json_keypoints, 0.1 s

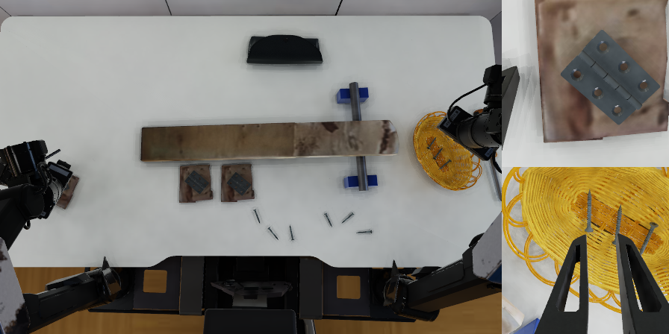R 334 -406 98, 17 -12 -98, -59 -81 0, 19. L 213 443 18, 17 33 -93, 90 -43 1, 96. Camera 151 2 840, 14 1 -99, 3 -100 0
{"right": {"points": [313.7, -392.2, 215.6, 345.3, -390.8, 98.2, 322.7, -422.0, 98.1]}, "left": {"points": [193.2, 402.6, 129.8, 265.8, 417.9, 19.0, 160.6, 467.6, 18.0]}}

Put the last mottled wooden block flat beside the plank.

{"right": {"points": [313.8, -392.2, 215.4, 345.4, -390.7, 98.0, 322.7, -422.1, 97.9]}, "left": {"points": [193.5, 400.9, 120.6, 247.9, 425.0, 9.2, 176.9, 458.6, 9.5]}}
